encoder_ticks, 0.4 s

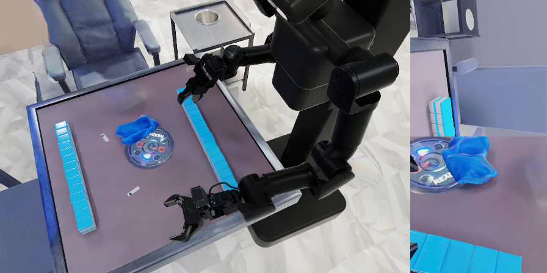R joints 33 0 -6 -129 -84 15 -63, 313 -253 130, 52 -7 -85, -84 -23 -49, 77. L joints 0 11 -4 -91 8 13 -6, 571 233 181, 96 -15 -23, -16 -99 -2, 107. Camera 571 581 1116, -22 -53 -82, -92 38 0
2424,2048,1979,577,1090,2219,1330,77,2051,2176,2004,1007,2142,2194,1984,107

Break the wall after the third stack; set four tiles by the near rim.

2473,2043,1969,577,972,2114,1282,75,2051,2176,2004,1007,2142,2194,1984,107
